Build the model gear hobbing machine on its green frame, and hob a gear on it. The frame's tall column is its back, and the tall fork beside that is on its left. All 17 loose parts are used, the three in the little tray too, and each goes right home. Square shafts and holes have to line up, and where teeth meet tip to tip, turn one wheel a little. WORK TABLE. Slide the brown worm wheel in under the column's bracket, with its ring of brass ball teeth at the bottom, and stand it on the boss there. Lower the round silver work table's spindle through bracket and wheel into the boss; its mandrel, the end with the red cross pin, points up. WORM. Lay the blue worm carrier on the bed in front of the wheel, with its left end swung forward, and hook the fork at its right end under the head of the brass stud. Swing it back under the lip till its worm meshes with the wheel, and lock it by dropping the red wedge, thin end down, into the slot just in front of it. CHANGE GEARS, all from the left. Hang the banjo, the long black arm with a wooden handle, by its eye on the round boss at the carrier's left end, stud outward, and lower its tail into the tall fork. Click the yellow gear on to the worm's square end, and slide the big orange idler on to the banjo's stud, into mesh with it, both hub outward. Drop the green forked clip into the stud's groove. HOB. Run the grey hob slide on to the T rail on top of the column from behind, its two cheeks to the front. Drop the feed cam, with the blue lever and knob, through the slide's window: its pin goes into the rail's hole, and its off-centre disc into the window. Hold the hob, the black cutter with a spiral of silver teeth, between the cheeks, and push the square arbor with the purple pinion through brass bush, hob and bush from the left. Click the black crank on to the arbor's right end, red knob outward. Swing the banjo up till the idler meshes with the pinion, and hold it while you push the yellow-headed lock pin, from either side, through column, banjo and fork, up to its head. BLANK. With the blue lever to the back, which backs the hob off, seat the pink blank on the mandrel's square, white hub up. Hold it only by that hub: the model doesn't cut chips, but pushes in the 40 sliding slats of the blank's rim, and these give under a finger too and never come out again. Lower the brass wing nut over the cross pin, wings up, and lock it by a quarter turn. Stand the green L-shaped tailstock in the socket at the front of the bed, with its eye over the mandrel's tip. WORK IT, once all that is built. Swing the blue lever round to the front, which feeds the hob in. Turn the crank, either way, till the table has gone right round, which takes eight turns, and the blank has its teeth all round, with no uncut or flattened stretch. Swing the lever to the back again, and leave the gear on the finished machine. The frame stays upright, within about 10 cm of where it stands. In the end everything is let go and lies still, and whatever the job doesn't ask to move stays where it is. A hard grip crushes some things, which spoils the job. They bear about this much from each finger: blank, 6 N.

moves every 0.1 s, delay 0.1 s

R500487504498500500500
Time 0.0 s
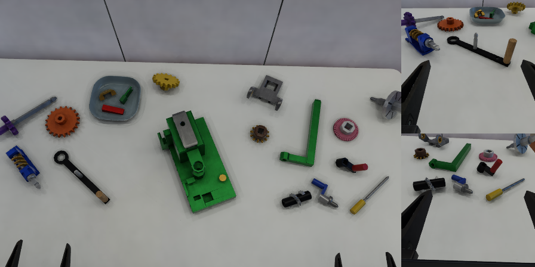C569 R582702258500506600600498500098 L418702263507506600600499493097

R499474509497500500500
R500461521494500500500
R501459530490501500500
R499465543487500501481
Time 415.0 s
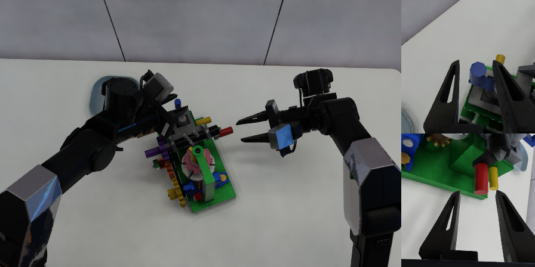C569 R521700325408540497472440575038 L488691340565550558567500426037

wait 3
L495496495
L490492491
L490491492
L491492493
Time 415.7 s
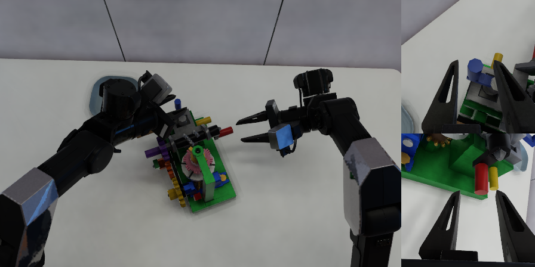C569 R521700325408540497472440575038 L487689338565549558567500426038

L491495493
L492497493
L493496494
L493496495
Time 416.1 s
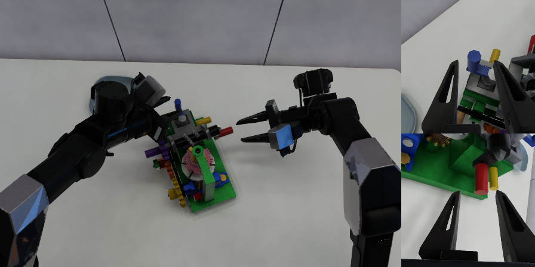C569 R521700325408540497472440575038 L484687336565549558567499426038

L493497495
L493497495
L494497496
L496499498
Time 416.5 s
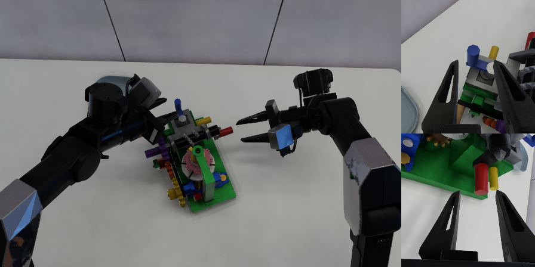C569 R521700325408540497472440575038 L482685334565549558567499426038

L498500499
hold
hold
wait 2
R509492499497502500540 L492494490501502499540
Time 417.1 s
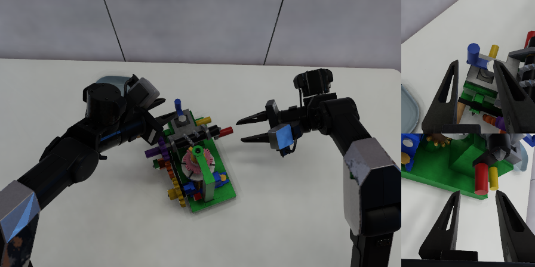C569 R521700325408540497472440575038 L482685334565549558567500426038

R518484498495504501540 L485488481501503498540
R519478498493506502540 L481483473503505495540
R517476496492507503525 L483483469504506493526
R514474494492507503512 L484487468504506493513
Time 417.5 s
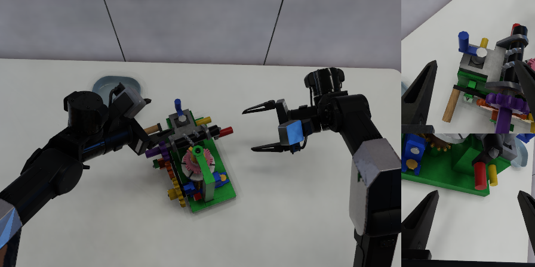C569 R526695324408538498477448582089 L477681326571545554562498421088

R513474492492507503500 L486490466505508494500
R511475491493507503500 L487492465505508494500
R510476490493507503500 L487494465505508493500
R507483493497504501500 L492496479504504496500
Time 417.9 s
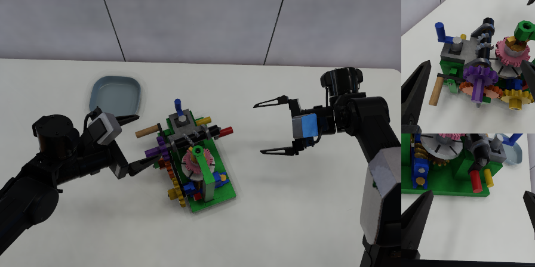C569 R530687321406535502487459590096 L472677312581535547551497414096

R507481492495504502500 L493498478504504496500
R508478489490506504500 L493499471505507495500
R507481491492506503500 L492499474504505496500
R508477487493506503500 L494498479503504497500
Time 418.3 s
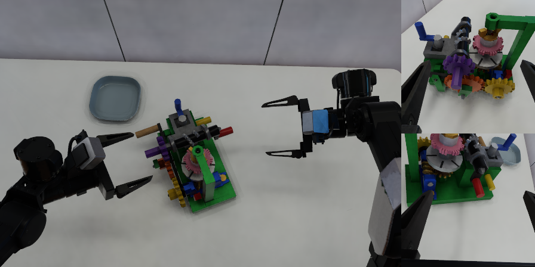C569 R532681318405531505495470595096 L469676302587527542544499410096

R508475484490506504500 L495499479503505496500
R506480488494505503500 L496501486502503498500
R505482489495504503500 L498500495
R504484487493504503500
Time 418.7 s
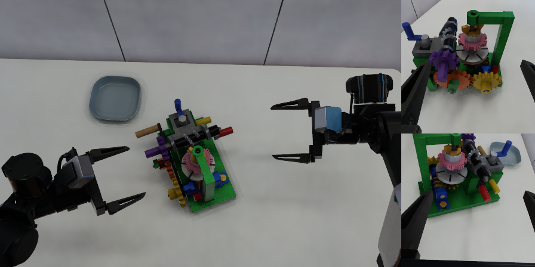C569 R535674314404528508503482598096 L467676295590523538539500408096

R505485488493504503500
R504486490496503502500
R503489492497502502500
R502491493497502502500
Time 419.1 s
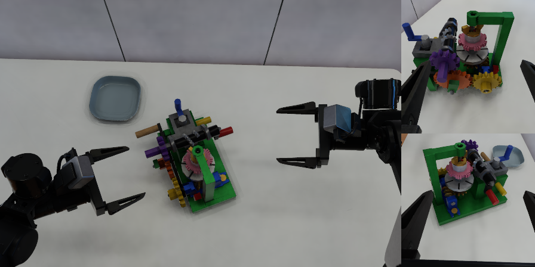C569 R536669310404525510508493599096 L467676295590523538539500408096

R502493493497502501500
R502492493498502501500
R502492493497502502500
R502492493497502502500
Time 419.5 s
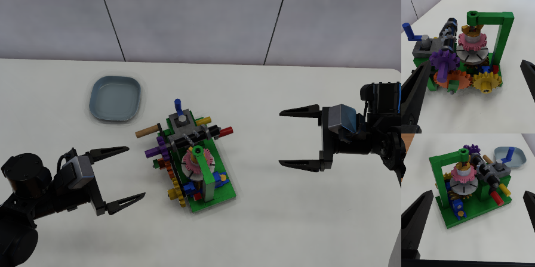C569 R537667308403524511511498599096 L467676295590523538539500408096

R501495495
R501497497
R501498498
R500499499
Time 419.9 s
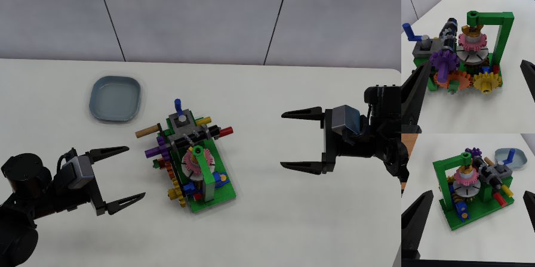C569 R537666307403523512512501599096 L467676295590523538539500408096

hold
hold
hold
hold
hold
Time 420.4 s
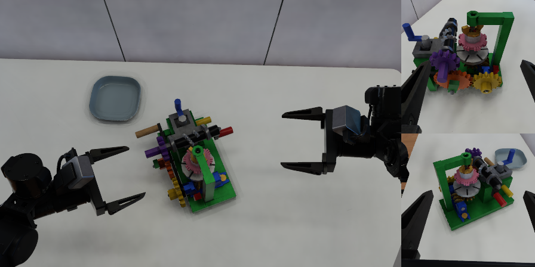C569 R537665307403523512512500599096 L467676295590523538539501408096

hold
hold
hold
hold
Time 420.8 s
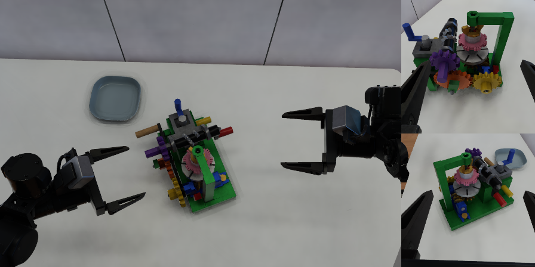C569 R537665307403523512512500599096 L467676295590523538539501408096

hold
hold
hold
hold
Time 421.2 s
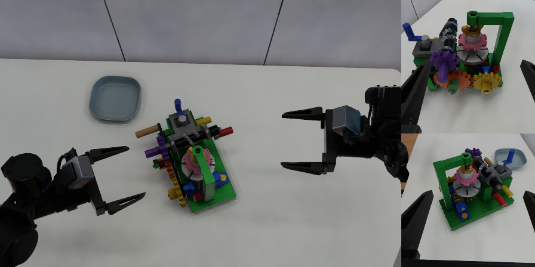C569 R537665307403523512512500599096 L467676295590523538539501408096

hold
hold
hold
hold
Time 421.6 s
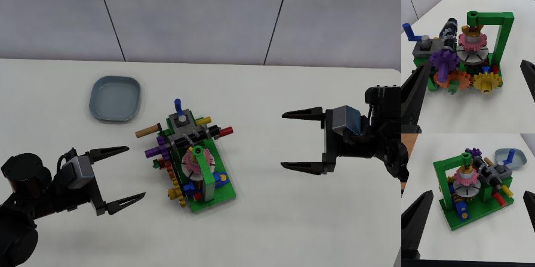C569 R537665307403523512512501599096 L467676295590523538539501408096

done
